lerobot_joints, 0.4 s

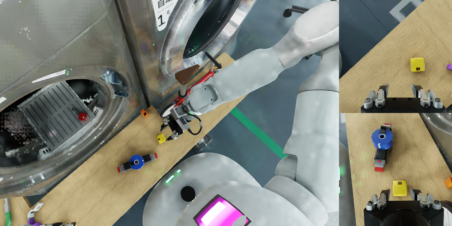R joints 43 37 -112 118 68 -19 -10, 355 -90 301, 11 48 -87, 97 -23 0, 49. L joints -86 -41 163 -112 91 -29 -17, 330 413 337, 3 -4 -100, 64 77 -1, 52. Camera 203 13 1180, 23 -20 -95, -66 -75 0
{"right_j1.pos": 43.4, "right_j2.pos": 36.9, "right_j3.pos": -112.2, "right_j4.pos": 117.8, "right_j5.pos": 68.2, "right_j6.pos": -18.6, "right_j7.pos": -9.5, "right_grip.pos": 50, "left_j1.pos": -86.4, "left_j2.pos": -41.5, "left_j3.pos": 163.4, "left_j4.pos": -112.3, "left_j5.pos": 91.3, "left_j6.pos": -29.3, "left_j7.pos": -16.6, "left_grip.pos": 53}

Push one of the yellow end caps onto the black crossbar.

{"right_j1.pos": 43.4, "right_j2.pos": 36.9, "right_j3.pos": -112.2, "right_j4.pos": 117.8, "right_j5.pos": 68.2, "right_j6.pos": -18.6, "right_j7.pos": -9.5, "right_grip.pos": 50, "left_j1.pos": -86.3, "left_j2.pos": -41.4, "left_j3.pos": 166.4, "left_j4.pos": -107.0, "left_j5.pos": 93.7, "left_j6.pos": -28.7, "left_j7.pos": -21.5, "left_grip.pos": 52}
